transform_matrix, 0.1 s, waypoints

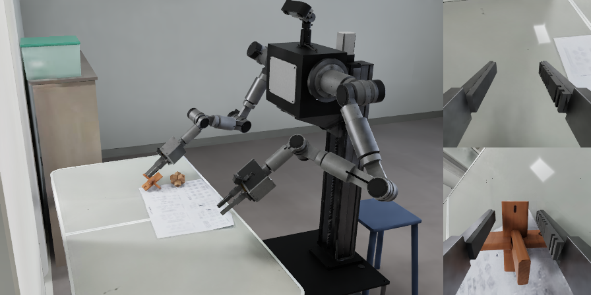R 575 -197 62, 79 8 -61, -36 -75 -56, 43. L 463 358 152, 76 -9 -64, -14 -99 -2, 44. Camera 950 1674 864, -32 -88 -34, -94 35 0
right matrix: 0.499 -0.357 0.790 0.575 -0.662 -0.745 0.082 -0.197 0.559 -0.563 -0.608 0.062; gripper: 0.043
left matrix: 0.632 -0.136 0.763 0.463 -0.099 -0.991 -0.094 0.358 0.769 -0.016 -0.640 0.152; gripper: 0.044

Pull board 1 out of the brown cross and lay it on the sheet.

right matrix: 0.500 -0.356 0.790 0.578 -0.663 -0.744 0.085 -0.195 0.557 -0.566 -0.608 0.058
left matrix: 0.640 -0.159 0.752 0.470 -0.138 -0.986 -0.091 0.356 0.756 -0.046 -0.653 0.152; gripper: 0.043
